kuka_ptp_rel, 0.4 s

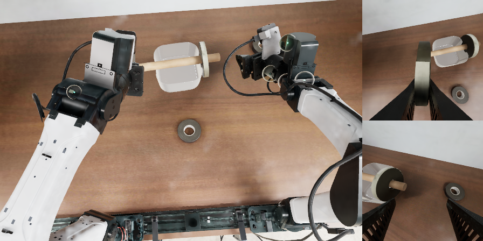R joints 0 95 56 3 -18 -10, 464 -197 154, 77 31 -56, 34 -94 -5, 86. L joints -21 82 79 -48 -14 -7, 372 149 259, 66 0 -75, -12 -99 -10, 17. Camera 60 30 791, 31 -1 -95, -7 -100 -1

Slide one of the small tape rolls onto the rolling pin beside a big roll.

R: PTP_REL {A1 -1.45, A2 8.42, A3 6.72, A4 -0.17, A5 7.47, A6 3.82}
R: GRIP(90.5)
L: PTP_REL {A1 1.73, A2 5.87, A3 -3.35, A4 7.76, A5 -7.30, A6 2.81}
L: GRIP(0.0)
